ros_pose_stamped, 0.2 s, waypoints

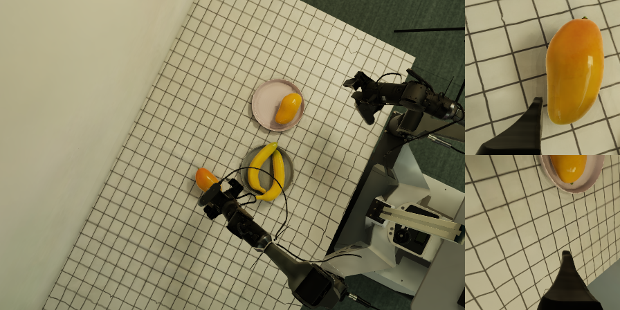R 228 -290 190, 56 -2 -83, 80 -25 55, 46. L 458 176 80, 45 -20 -87, -29 -95 7, 90. Camera 433 118 1435, 3 -5 -100, -90 -44 0
right_pose: {position: {x: 0.2280, y: -0.2902, z: 0.1905}, orientation: {x: 0.758, y: 0.581, z: 0.228, w: 0.188}}
right_gripper: {position: 0.0460}
left_pose: {position: {x: 0.4575, y: 0.1760, z: 0.0800}, orientation: {x: 0.958, y: -0.135, z: 0.242, w: 0.069}}
left_gripper: {position: 0.0897}

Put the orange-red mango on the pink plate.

right_pose: {position: {x: 0.2283, y: -0.2901, z: 0.1906}, orientation: {x: 0.758, y: 0.581, z: 0.228, w: 0.188}}
right_gripper: {position: 0.0466}
left_pose: {position: {x: 0.4701, y: 0.1793, z: 0.0859}, orientation: {x: 0.956, y: -0.117, z: 0.257, w: 0.075}}
left_gripper: {position: 0.0904}
